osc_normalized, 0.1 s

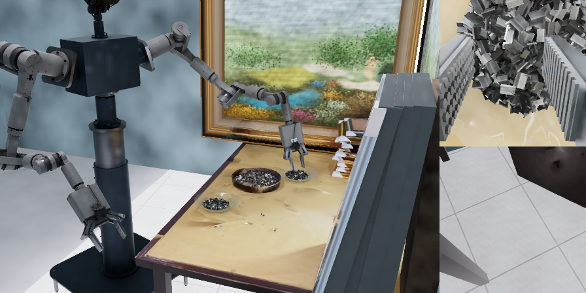R 597 -435 90, 73 1 -68, -1 -100 -3, 80. L 662 535 59, 25 6 -97, -60 -77 -20, 38. Base. Camera 1624 -1141 847, -61 72 -34, 76 65 0

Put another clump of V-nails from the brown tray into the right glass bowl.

[0.000, 0.000, 0.000, 0.000, 0.000, 0.000, -1.00, -0.016, -0.063, 0.112, -0.004, -0.007, -0.004, -0.08, 0.000, 0.000, 0.000]
